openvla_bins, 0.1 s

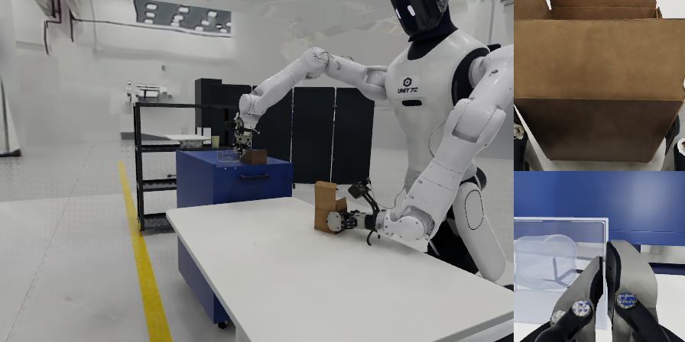R -88 -76 1511, -30 82 48, 87 3 49, 2. L 259 153 1112, -76 -1 65, 64 -12 76, 93. Camera 377, 1 -99 -16

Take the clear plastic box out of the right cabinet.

136 129 121 128 122 127 0 128 128 128 128 128 128 170
